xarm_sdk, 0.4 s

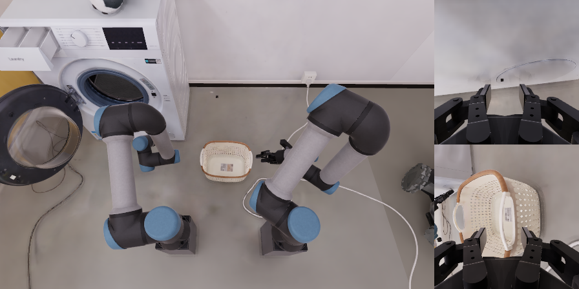R 407 -180 201, 22 74 -63, -8 -64 -77, 47. L 596 445 98, 58 -8 -81, -12 -99 1, 38. Camera -153 42 1373, 48 2 -87, 1 -100 -1
right.set_servo_cartesian([407.3, -180.4, 201.4, -129.6, -4.7, -12.5])
right.set_gripper_position(469)
left.set_servo_cartesian([595.6, 445.2, 98.1, 179.4, -36.1, -6.3])
left.set_gripper_position(384)

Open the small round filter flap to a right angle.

right.set_servo_cartesian([407.2, -180.6, 201.5, -129.6, -4.7, -12.5])
right.set_gripper_position(465)
left.set_servo_cartesian([603.3, 444.5, 98.1, 179.5, -36.1, -6.4])
left.set_gripper_position(382)
